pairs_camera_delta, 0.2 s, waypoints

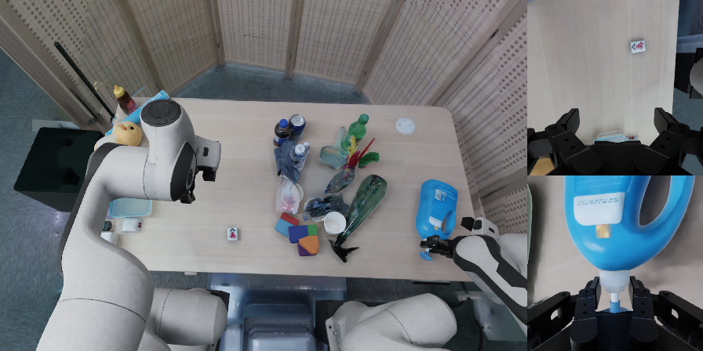R 533 230 1025, -33 17 93, 85 49 22, 32. L -187 19 859, -3 40 92, -7 91 -40, 85. Camera 1104, 1 -37 -93

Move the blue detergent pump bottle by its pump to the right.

R: position x=-1 y=+0 z=+3 rotation rx=+0.0 ry=-0.2 rz=-0.2 grip=-32
